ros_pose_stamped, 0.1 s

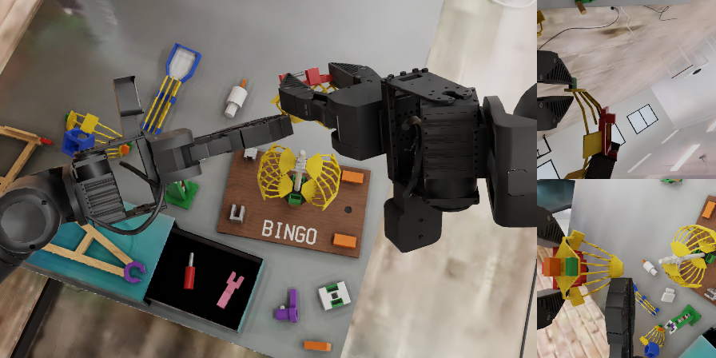R 487 -15 420, 66 32 -68, -33 94 13, 50. L 472 23 325, 33 -93 -14, -46 -28 84, 15. Camera 154 42 1013, 33 0 -94, -1 -100 0
right_pose: {position: {x: 0.4865, y: -0.0149, z: 0.4201}, orientation: {x: -0.128, y: 0.907, z: 0.125, w: 0.381}}
right_gripper: {position: 0.0496}
left_pose: {position: {x: 0.4719, y: 0.0230, z: 0.3251}, orientation: {x: 0.749, y: -0.081, z: 0.285, w: 0.593}}
left_gripper: {position: 0.0148}

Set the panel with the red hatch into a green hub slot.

right_pose: {position: {x: 0.4865, y: -0.0150, z: 0.4203}, orientation: {x: -0.129, y: 0.907, z: 0.125, w: 0.381}}
right_gripper: {position: 0.0072}
left_pose: {position: {x: 0.4693, y: 0.0312, z: 0.3262}, orientation: {x: 0.749, y: -0.081, z: 0.285, w: 0.593}}
left_gripper: {position: 0.0157}
